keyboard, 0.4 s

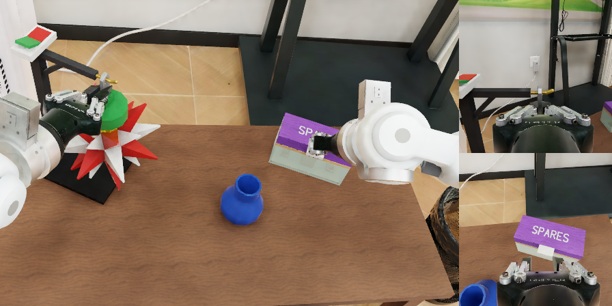R 293 705 576, 0 82 57, 100 -1 0, 36. L -105 597 568, 34 28 90, 93 0 -36, 7. Camera 1130, 13 79 60, 99 -16 0

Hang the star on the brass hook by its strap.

R> x1 L> d1 f1 z27
